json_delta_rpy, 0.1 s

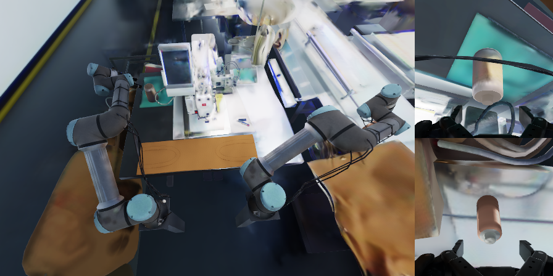R 454 -1156 147, 6 -57 -82, 99 10 0, 87. L 876 443 192, 36 -61 -70, 86 51 0, 87. Camera -171 -9 1056, 52 -1 -85, -7 -100 -3

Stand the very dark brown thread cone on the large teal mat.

{"done": true}
